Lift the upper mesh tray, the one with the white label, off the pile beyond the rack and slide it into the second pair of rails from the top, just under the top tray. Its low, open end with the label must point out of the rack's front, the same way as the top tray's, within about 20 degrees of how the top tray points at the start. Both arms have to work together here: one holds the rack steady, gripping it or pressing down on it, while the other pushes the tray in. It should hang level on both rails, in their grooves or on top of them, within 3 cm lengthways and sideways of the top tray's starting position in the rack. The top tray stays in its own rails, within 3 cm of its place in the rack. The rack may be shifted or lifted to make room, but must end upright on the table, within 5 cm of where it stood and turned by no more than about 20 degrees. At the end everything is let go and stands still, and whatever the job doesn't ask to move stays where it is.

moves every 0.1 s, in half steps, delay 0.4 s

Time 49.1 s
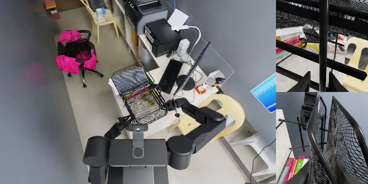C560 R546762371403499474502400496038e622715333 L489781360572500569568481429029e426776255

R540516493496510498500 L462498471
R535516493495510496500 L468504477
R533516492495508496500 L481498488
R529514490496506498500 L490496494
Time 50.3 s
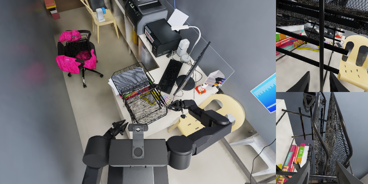C560 R560762373401499488502400495039e627713327 L479781350572501569568481429030e419771247

R509510492
R509510492
R509510492
R508510493
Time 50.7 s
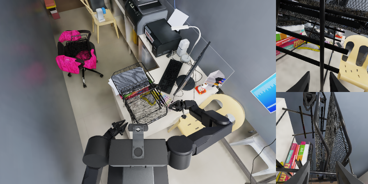C560 R561762373401498490502400495039e627712326 L479781350572501569568481429030e419770246

R503508494
R502506496
R502504496
R501504497
R501504497
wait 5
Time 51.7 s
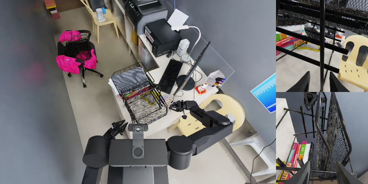C560 R562763373400499491501400496039e628712326 L479781350572501569568481429030e419770246

hold
hold
hold
hold
